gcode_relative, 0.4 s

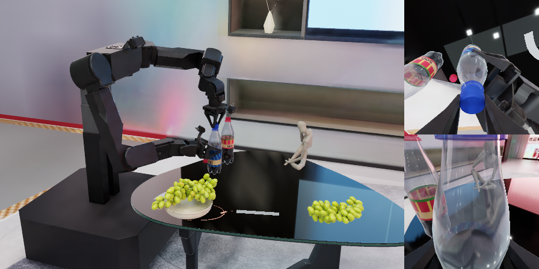R 390 167 120, 75 64 -16, 65 -76 -1, 60. L 385 164 237, 0 0 -100, -33 -95 0, 29. Camera 996 -1664 893, -32 88 -34, 94 35 0

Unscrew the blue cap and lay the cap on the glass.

T1 G91 G1 X-0.6 Y0.1 Z-0.1 A0.0 B0.0 C0.0 S49.5
T2 G91 G1 X-1.8 Y1.7 Z13.4 A-0.2 B0.6 C5.3 S18.4
